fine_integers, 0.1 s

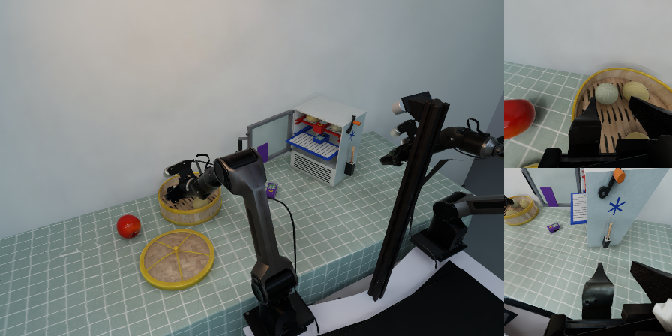R 224 -254 202, 72 19 -66, 26 -96 0, 52. L 514 377 84, 80 18 -57, 22 -98 -1, 62. Camera -441 580 841, 73 -37 -58, -45 -89 0
22377,-25433,20184,-27485,-3699,-12362,5168,51398,37738,8410,-26791,-2873,-13966,6248

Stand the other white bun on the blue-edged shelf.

22375,-25440,20192,-27481,-3710,-12384,5212,51888,37703,7822,-26782,-2827,-13988,6288
